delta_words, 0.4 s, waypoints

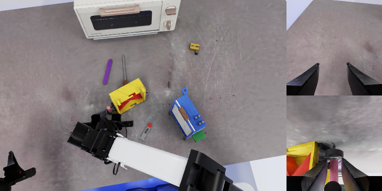R -120 726 205, -1 68 73, -100 2 -3, 21. L -361 571 36, -33 48 81, 93 0 38, 40. Camera 764, 0 94 34, 100 0 0

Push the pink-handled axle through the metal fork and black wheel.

R right 3 up 29 near 19 cw 2 tipleft 3 close 1 L close 1
